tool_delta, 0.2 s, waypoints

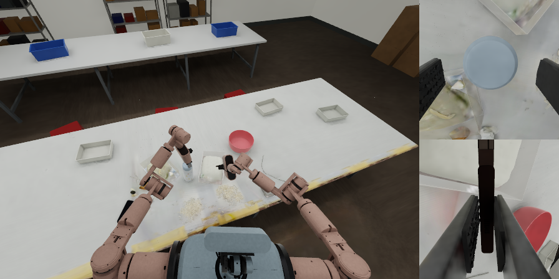R 123 1049 664, -8 80 60, -18 -60 78, 11. L -136 984 649, 11 99 8, 55 0 -84, 81. Camera 1206, 1 76 65, 100 -2 0

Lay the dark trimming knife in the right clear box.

R545504535487499506495 L500500500500500500501
